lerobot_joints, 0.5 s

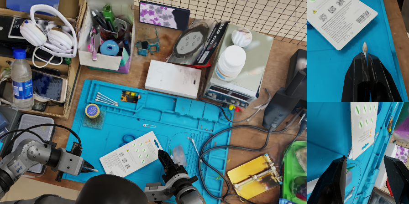R joints 7 -40 31 -42 -67 1 36, 200 -41 39, 59 57 -57, 40 40 82, 45. L joints 27 73 -1 -17 -19 -20 -55, 119 147 17, 3 -77 -64, -100 2 -7, 3. Camera 76 -48 1021, 26 8 -96, 28 -96 0
{"right_j1.pos": 7.1, "right_j2.pos": -39.7, "right_j3.pos": 30.9, "right_j4.pos": -42.1, "right_j5.pos": -66.6, "right_j6.pos": 0.5, "right_j7.pos": 35.5, "right_grip.pos": 56, "left_j1.pos": 27.1, "left_j2.pos": 73.4, "left_j3.pos": -0.5, "left_j4.pos": -17.2, "left_j5.pos": -18.6, "left_j6.pos": -19.6, "left_j7.pos": -55.3, "left_grip.pos": 4}

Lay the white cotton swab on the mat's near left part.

{"right_j1.pos": 7.3, "right_j2.pos": -39.3, "right_j3.pos": 31.7, "right_j4.pos": -42.3, "right_j5.pos": -66.8, "right_j6.pos": 0.2, "right_j7.pos": 35.5, "right_grip.pos": 55, "left_j1.pos": 27.8, "left_j2.pos": 73.5, "left_j3.pos": -0.4, "left_j4.pos": -16.7, "left_j5.pos": -18.9, "left_j6.pos": -19.9, "left_j7.pos": -55.4, "left_grip.pos": 0}
